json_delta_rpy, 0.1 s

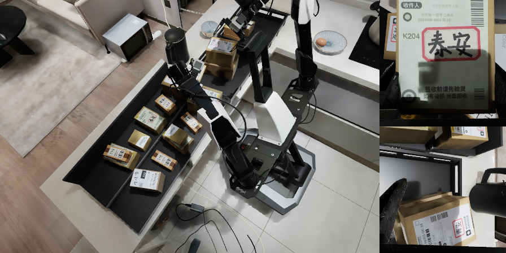R 363 -66 296, 35 67 -66, 89 -1 46, 100. L 387 168 240, 45 -56 -70, -89 -26 -36, 77. Camera -2 564 929, 33 -28 -90, -79 -60 -11

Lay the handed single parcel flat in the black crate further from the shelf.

{"right": {"position": {"x": -0.1, "y": 4.1, "z": -0.1}}, "left": {"position": {"x": -1.0, "y": -26.1, "z": 1.2}, "rotation": {"roll": 0.9, "pitch": -1.7, "yaw": -4.1}, "grip": 0.37}}
